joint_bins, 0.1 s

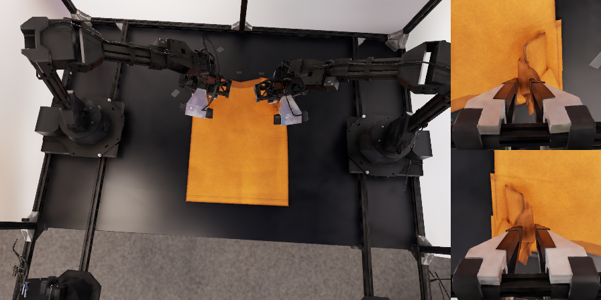R joints -17 8 26 -9 53 -114, 125 -121 71, 13 1 -99, -22 98 -2, 12. L joints 15 13 19 7 57 110, 125 95 72, 11 1 -99, 14 99 2, 12. Camera -283 21 928, 26 1 -97, 6 -100 1

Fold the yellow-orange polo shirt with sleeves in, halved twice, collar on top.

128 128 128 128 128 128 0 128 128 128 128 127 129 0
